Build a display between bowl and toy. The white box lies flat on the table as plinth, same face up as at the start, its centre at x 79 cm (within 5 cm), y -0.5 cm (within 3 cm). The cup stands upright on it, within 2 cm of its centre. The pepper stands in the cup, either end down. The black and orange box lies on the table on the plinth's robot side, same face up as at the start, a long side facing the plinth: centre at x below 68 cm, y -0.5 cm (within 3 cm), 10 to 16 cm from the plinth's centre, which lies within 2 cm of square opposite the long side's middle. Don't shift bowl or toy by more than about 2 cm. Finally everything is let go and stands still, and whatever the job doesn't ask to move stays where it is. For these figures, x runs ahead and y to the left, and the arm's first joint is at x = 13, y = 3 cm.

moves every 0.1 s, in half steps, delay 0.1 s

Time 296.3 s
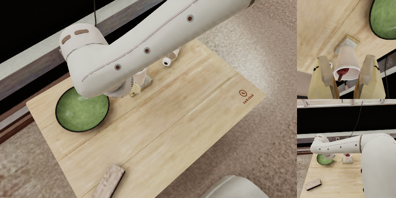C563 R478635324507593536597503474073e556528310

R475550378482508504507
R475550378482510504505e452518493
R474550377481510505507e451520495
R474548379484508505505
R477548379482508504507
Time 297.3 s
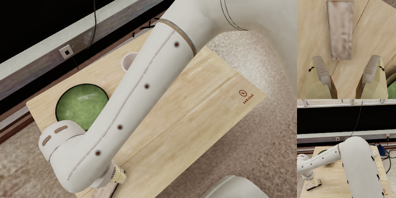C563 R465660265501600503589501454091e534541308

R494514465
R500504487
hold
hold
R501522498
R501544498
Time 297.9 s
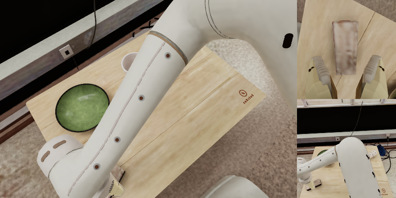C563 R464663258500600500588501453092e529545308

R503558500
R503562500
R503548500
R504532501
R502516501500500500460
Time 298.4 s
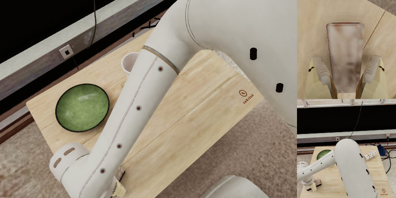C563 R464675258500600500588500453092e525551309

R502508501500500500460
R502504501500500500460
R500502503501500498460
R500502503501500498460
R500502503500500500460
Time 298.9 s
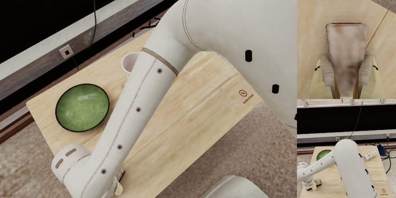C563 R464676258500600500588500453066e524551309

R502484501
R502468501
R499448502
R498440503
R495460504
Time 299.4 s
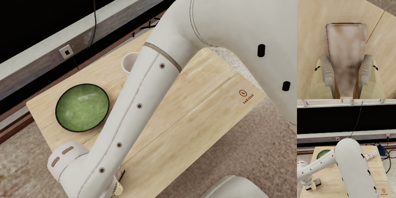C563 R465670258500600500588500453066e526549308

R496484502
R500496500
R499496502
R499496502
R499496502
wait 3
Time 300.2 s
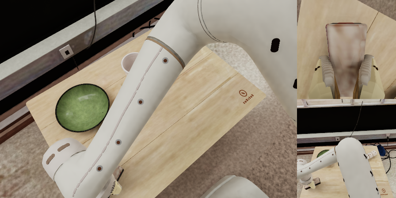C563 R464667258500600500588500453066e529546309

hold
R515500524500504500490
R528500549500508500490
R547500584500512500490
R558500605500514500490
R564500620501518498490
R563500619501518498490
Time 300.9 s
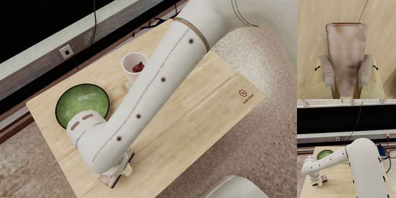C563 R474666275500600500585500447066e542543314

R564500617500518500490
R567500617500518500490
R567502617500518500490
R564500617502518501490
R564502617502518501490
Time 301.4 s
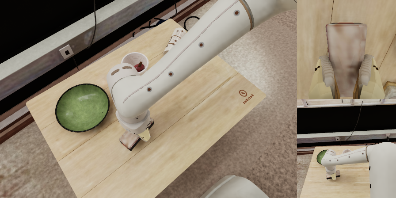C563 R489666303500600500576500436066e564541320

R565502616500516500490
R565514613500518500490
R564528610500520500490
R544544571498516499490
R525554537498514499490
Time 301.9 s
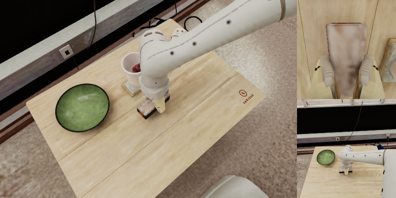C563 R504669330500600500567500425066e579542323

R507542510500508500490
R506526505
R503514500
R503508500
R502506501
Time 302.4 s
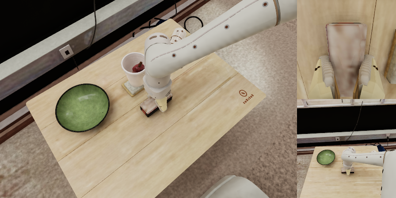C563 R506675333500600500563500422066e579546325

R502504501
R500504500
hold
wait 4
R500500500500500500518
R500502500500500500518
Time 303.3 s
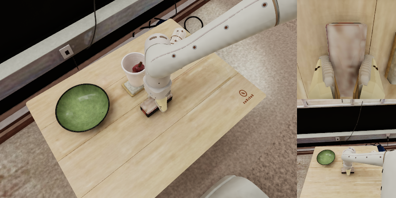C563 R506676333500600500563500422066e579546325

R500478500500500500516
R500456500
R505440504500500500518
R512438507500500500518
R536436515502500501533
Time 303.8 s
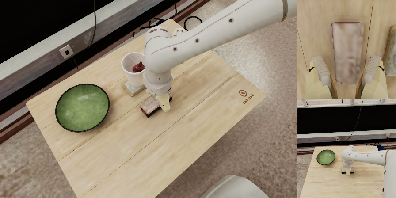C563 R507668333501600500563499422095e582542323

R557434521502500501524
R575438527500502500529
R579440528500502500518
R566454523500502500517
R548466517502502501509
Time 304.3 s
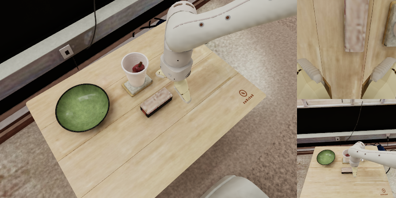C563 R521654338500600500563500422140e596533316

R524484508500500500505
R510492503
hold
hold
hold
